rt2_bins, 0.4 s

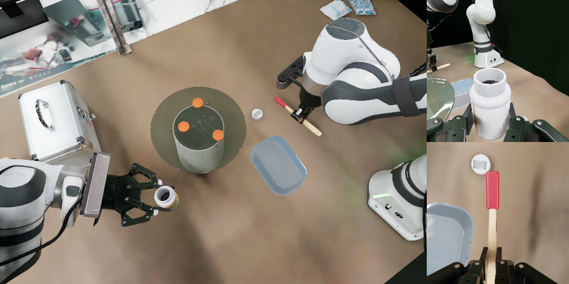R 327 -367 131, -6 -3 -100, 22 -98 2, 13. L 279 105 253, -52 -79 -33, -83 55 -2, 45. Camera 115 84 880, 34 -21 -92, -50 -86 1

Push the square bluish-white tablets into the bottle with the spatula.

0 126 107 98 129 127 131 255 129 128 128 127 128 128 239
